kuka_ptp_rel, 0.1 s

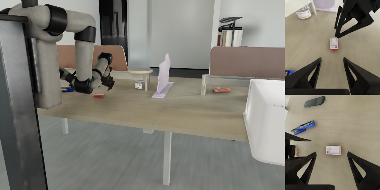R joints 9 -3 -15 -122 1 84 -18, 464 11 71, 39 53 -76, 38 -84 -39, 89. L joints -23 61 -50 -102 31 0 -29, 435 121 60, 35 -74 -57, -91 -42 -1, 64. Camera -676 -784 389, 88 39 -26, 40 -92 0

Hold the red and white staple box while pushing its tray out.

R: PTP_REL {A1 -1.90, A2 0.34, A3 2.63, A4 2.45, A5 2.93, A6 1.80, A7 -2.31}
R: GRIP(90.0)
L: GRIP(64.0)
